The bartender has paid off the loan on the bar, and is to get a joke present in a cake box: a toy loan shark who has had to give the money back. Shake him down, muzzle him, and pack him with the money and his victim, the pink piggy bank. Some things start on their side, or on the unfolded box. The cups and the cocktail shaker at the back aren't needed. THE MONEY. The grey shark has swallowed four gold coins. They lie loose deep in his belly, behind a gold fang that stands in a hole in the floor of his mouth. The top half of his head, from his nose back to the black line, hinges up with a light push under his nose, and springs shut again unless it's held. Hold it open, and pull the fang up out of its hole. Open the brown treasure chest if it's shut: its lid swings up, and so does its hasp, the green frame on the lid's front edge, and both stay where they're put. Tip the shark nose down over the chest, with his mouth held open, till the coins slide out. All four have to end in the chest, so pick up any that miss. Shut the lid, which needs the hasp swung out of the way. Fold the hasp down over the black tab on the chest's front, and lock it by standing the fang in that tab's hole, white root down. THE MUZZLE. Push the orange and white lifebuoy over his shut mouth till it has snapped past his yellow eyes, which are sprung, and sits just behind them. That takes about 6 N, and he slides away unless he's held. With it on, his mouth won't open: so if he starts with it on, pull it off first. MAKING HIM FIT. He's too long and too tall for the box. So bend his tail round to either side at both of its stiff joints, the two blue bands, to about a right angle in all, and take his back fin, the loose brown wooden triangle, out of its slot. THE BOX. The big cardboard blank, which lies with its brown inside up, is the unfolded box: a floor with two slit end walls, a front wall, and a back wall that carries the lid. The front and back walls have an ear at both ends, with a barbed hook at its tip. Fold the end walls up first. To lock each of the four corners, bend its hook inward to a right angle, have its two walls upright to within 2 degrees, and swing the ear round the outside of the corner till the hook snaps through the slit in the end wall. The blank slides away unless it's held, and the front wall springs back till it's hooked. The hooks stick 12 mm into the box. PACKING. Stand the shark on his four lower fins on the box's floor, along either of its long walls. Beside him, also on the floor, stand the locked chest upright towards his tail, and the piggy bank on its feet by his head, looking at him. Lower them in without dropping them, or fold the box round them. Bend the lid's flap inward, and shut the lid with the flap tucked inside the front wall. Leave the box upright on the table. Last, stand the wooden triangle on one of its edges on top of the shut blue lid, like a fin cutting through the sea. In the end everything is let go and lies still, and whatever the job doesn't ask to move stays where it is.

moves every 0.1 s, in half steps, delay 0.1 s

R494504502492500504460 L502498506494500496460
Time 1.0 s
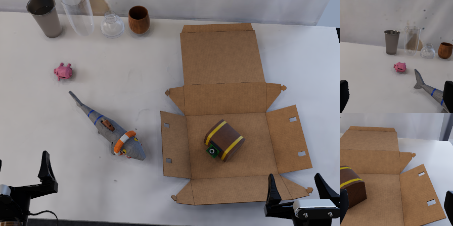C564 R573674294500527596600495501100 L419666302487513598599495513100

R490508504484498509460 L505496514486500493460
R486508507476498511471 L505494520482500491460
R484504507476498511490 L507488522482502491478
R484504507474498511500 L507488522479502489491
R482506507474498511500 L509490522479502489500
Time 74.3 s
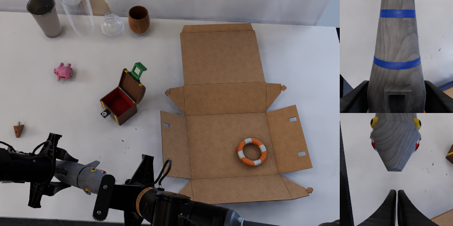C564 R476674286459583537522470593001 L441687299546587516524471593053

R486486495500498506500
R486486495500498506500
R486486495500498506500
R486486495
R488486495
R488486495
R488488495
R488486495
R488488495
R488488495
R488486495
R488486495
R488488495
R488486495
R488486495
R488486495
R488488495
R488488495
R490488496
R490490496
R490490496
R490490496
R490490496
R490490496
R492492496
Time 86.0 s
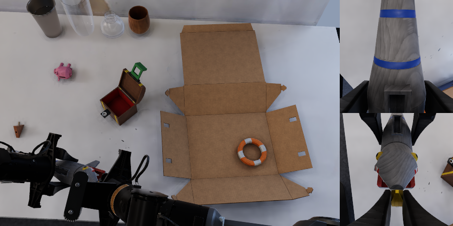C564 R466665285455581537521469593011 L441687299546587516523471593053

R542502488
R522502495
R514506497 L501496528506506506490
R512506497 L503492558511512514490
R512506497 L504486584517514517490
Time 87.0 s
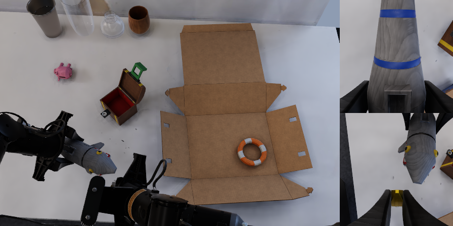C564 R472664284455581537521469593011 L442686314537591517539468586053

R509514522498508504490 L499480574515510517490
R506524548501514512490 L502480580515512517490
R503530566501518516490 L502476594517514521490
R506526554501516512490 L501478576515508515490
R504528554497514514490 L501476576515510517490
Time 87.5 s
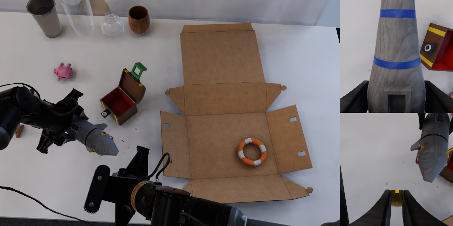C564 R471666290451577541529471591011 L442684329528594520551468580053

R503534558491512516490 L502476582517512519490
R503540570487512521490 L502472594519514521490
R504534550487510515490 L501474572517510515490
R502534548489510515490 L501472574517510517490
R502536554491512518490 L504470582517512519490
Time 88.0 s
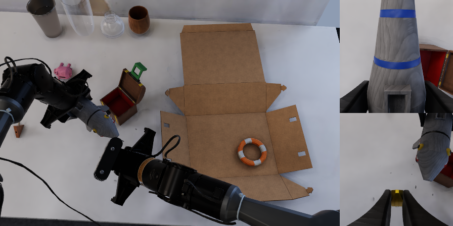C564 R470670303444572542540479589011 L443683343519595523562470573053

R503540564491514522490 L504466596519516521490
R504534548493512516490 L503468572517512517490
R504532550495514516490 L501468570517512517490
R502532556497516518490 L503466576517514519490
R503536570499520520490 L504462592519516521490
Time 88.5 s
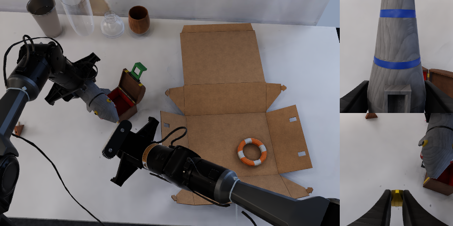C564 R469675316437563545550489586011 L444681359509596528572474564053

R506530552499516514490 L503464572517512517490
R504534548501516514490 L501462570517512517490
R502538552501518516490 L501460576519516521490
R501544562503520518490 L502456590521518523490
R506536548503516512490 L503458572519514519490
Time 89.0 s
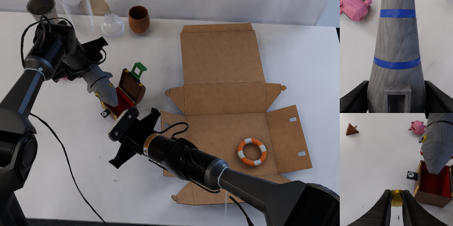C564 R467680326435555552559494581011 L444680373502595533580479556053

R508534546504518510490 L502462542515508511490
R506534546506518508490 L499466518512504505490
R506538556508522508490 L498466510510502504490
R507536560510524508490 L500466510510502504490
R501532566509522512490 L500466510510502504490
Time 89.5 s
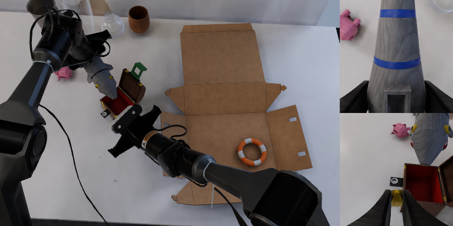C564 R467687336438547562568494573011 L444680379499594535583482552053

R499528566505518516490 L501464512512502503490
R497524560501512516490 L501464512512502501490
R498518548501510514490 L501464514512502501490
R494510536500506508490 L499464514512502501490
R489502529 L499464514512502501490
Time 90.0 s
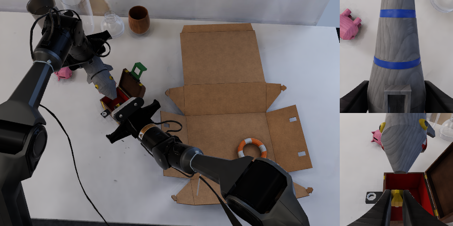C564 R465693348441539570576498565011 L444680379498594534584482552053

R489500525 L501464512512502501490
R493502520 L501464512512502501490
R497508516 L501464512512500501490
R499508516 L501464512512500501490
R497504516 L503464512512500501490
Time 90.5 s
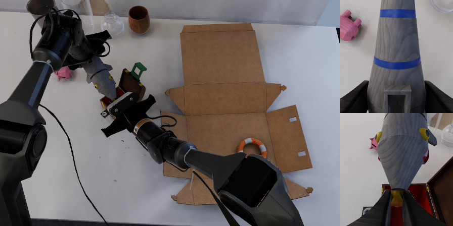C564 R461692352440537571576498565011 L444680379498594535584482552053

R497506516 L503464512512502501490
R503506512 L501464512512502501490
R506504508 L503464512512502501490
R508502506 L503464512512500501490
R506502504 L501464512512500501490
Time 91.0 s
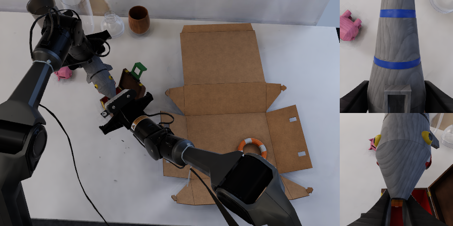C564 R460693354440538571576498565011 L444680379498594535584482552053

R508502504 L503464512512502501490
R508502504 L503464512512502501490
R506502504 L503464512512502501490
R508502504 L503464512512500501490
R508502504 L503464512512500501490
R506500504 L503464512512502501490
R508502504 L503464512512502501490
R508502504 L501464512512502501490
R506502504 L503464512512500501490
R506502504 L503464512512500501490
R508502504 L503464512512500501490
R508502504 L503464512512502501490
R506502504 L503464512512502501490
R508502504 L503466512512502501490
R508502504 L503464512512502501490
R508502504 L501464512512500501490
R508502504 L503466512512500501490
R508502504 L503464512512500501490
R506502502 L503464512512502501490
R504500502 L501464512512502501490
L501464512512502501490
L501464512512500501490
L501464512512500501490
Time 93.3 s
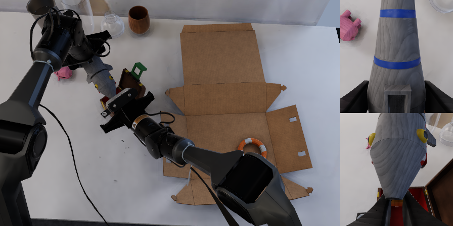C564 R461694354441539571576499564011 L444680379498594535584482552053

L501464512512500501490
R502480494 L502472510510502504490
R502462492 L502482508506502506490
R504450490500498502490 L502482506506500506490
R503444488 L502482506506500504490
R500460490 L504500504506500508490
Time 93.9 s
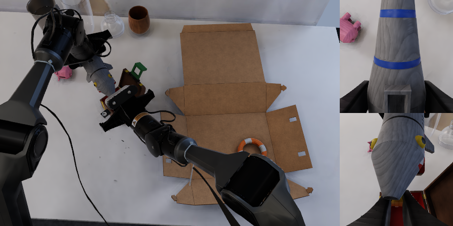C564 R461688354441539570576499565011 L444679379497593536584483551053

R498480492 L504516504509500514490
R503512486 L506510500521498521490
R509532478 L508494498531498527490
R509526480 L508476502529498519490
R501510488 L510458504535500518490
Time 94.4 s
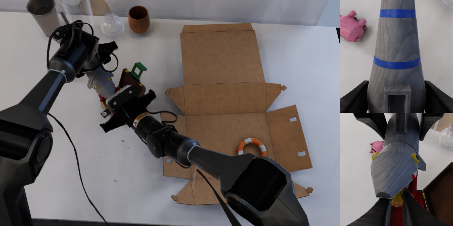C564 R463688352441540570576500565011 L445685377485591540585492551053

R498498494 L510452502541500520490
R500504490 L508456500541498520490
R503512486 L512458499535500518490
R505516486 L512462499529502515490
R503516486 L510462500525502511490
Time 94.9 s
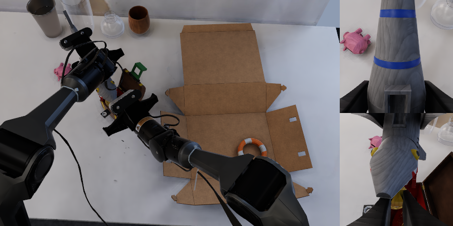C564 R464690351441540570577500564011 L447682375472578555586495551053

R501510488 L506466502520502507490
R500506490 L506466500520502509490
R498504492 L508464498523500511490
R496502492 L510464496527500515490
R496500494 L508464496525500513490
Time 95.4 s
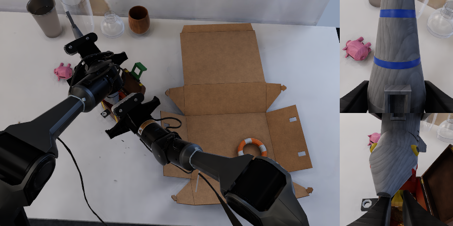C564 R465692350441540570577500564011 L448681374467570563586495551053

R496500494 L504466498518502509490
R496500494 L498470498512500505490
R496500494 L496472500508500504490
R496500494 L496472500506500504490
R496500492 L496472500506500504490
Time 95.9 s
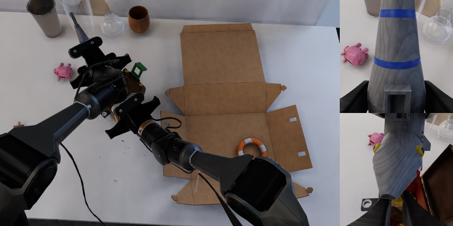C564 R465692350441540570577500564011 L450680374465565568587495550053

R496500494 L496472500506500504490
R498502496 L496474500506500504490
R498502496 L496474500506500504490
R498502496 L496472500506500504490
L496472500506500504490
R498502498 L496474500506500504490
L496474500506500504490
L496472500506500504490
L498472500506500504490
L496472500506500504490
L496474500506500504490
L498474500506500504490
L498472500506500504490
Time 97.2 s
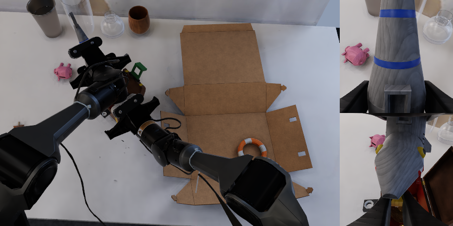C564 R465691349441538571576500565011 L450680374465565568586495550053

L498474500506500504490
L498474502506502504490
L498472502506502504490
L498474502506502504490
L496472502508500502490
L498474502508500502490
L498474502506502504490
L498472502506502504490
L498474502506502504490
L498474502506502504490
L498472502506500502490
L498472502506500502490
L498472502508502504490
L492462508496502494490
L489450515483504485490
L485440521477506479490
L481436523473506475490
L481440521471506475490
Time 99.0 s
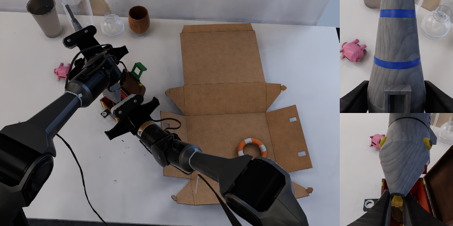C564 R465692349441539571576500565011 L448674376474576559586491550053

L483446521471506475490
R515490481 L479478487475510483490
R528478465 L472504455480514493490
R538466454 L467520435482514499490
R528464465 L474510447490512500490
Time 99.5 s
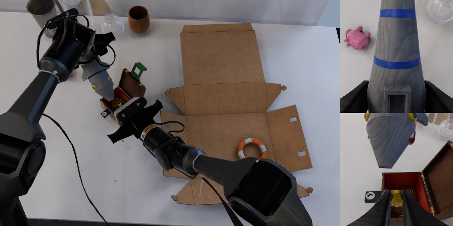C564 R469690345441540570576499565011 L443674371485590540587493548053

R534468464500504500490 L474504449494512498490
R542474460496508498490 L472504447494512498490
R550476456494510498490 L467508439492514498490
R541480466496508498490 L474504455496512498490
R543488468492512496490 L474506455496512498490
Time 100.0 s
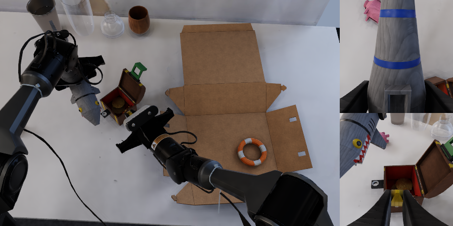C564 R475685337443540571578500563011 L438679359489594531590497543053

R548494464490518494490 L474508449494512498490
R556498457486522493490 L469514439492514498490
R545502466488516495490 L476510453494512498490
R544502464488516495490 L474512453494512498490
R546500460486516493490 L472516447492512498490
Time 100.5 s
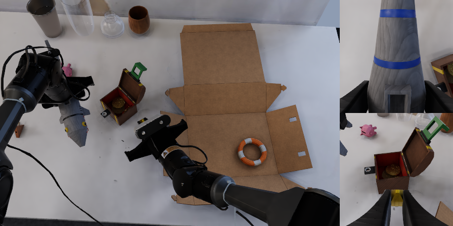C564 R484682330453546575585500553011 L432684347492597523593499536053

R556500455486520493490 L467520437490514498490
R545500466488516495490 L474516451492510498490
R547500466488516495490 L476518451492510498490
R548498464488518493490 L474522445492512498490
R556498457488522493490 L469528435490514498490
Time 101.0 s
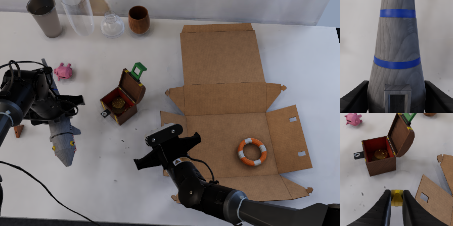C564 R495681322465554577591501541011 L426689334496599513596501528053

R545500466490516494490 L474524449492512498490
R527502479492510496490 L476526451492512496490
R510502490 L474530447490512496490
R504502494 L471534439488512497490
L476528449490510496490
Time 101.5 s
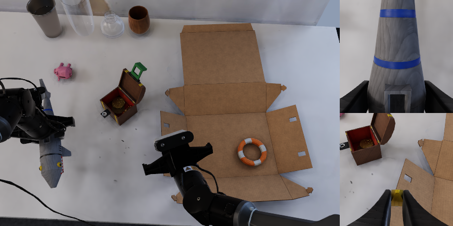C564 R500681318473558577594500533011 L421696323499600505598500521053

L480530459494510498490
L485530467496508498490
L487528471496506498490
L489524474496504498490
L493522478
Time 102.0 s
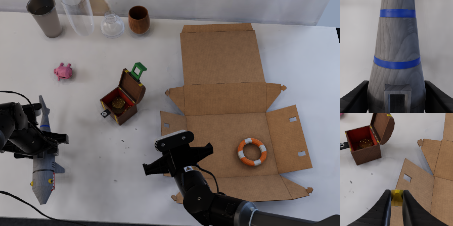C564 R501681318473558577594500533011 L417702315501600499599499515053

L495522486
L498522490
L500522494
L500522492
L500524492496502498490
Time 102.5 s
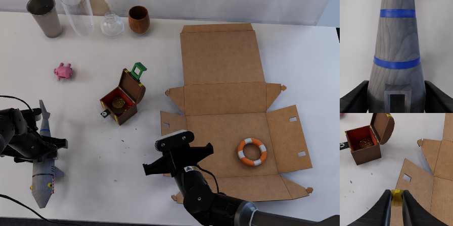C564 R501681318473558577594500533011 L417705314501600500599499514053

L502520492
L500514492
L500510492
L500508492
L502506490
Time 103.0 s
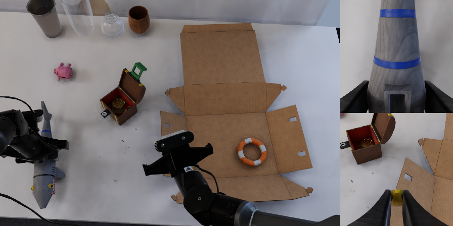C564 R500681318473558576594500534011 L416707314501600499599499513053

L502506490
L502506490
L502506490
L502506490
L500506492
L500506492
L502506492
L502506492
L500506492
L500506492
L500506492
L502506492
L500506492
L500506492
L502506492
L502506492498498500524
L500506492498498500524
L500504494498500500516
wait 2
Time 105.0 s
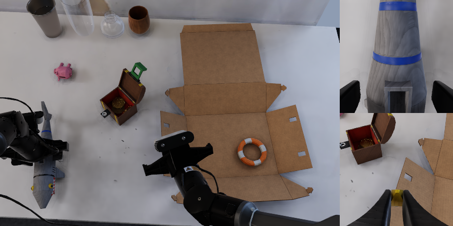C564 R500681318473558576594500534011 L417708313502600498599499513075

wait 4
L500478500
L500454500
L498424502
L498402502
L498428500
L498460496
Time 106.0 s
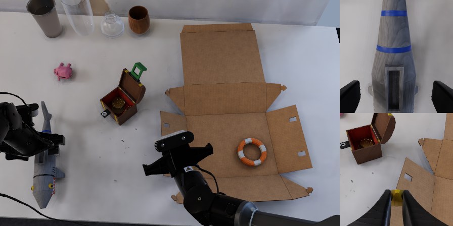C564 R500681318473558576594500534011 L417697314503600499599498513075

L498484496
L496490498
L521486519506510500460
L544482536512520499460
L550480542514522497469
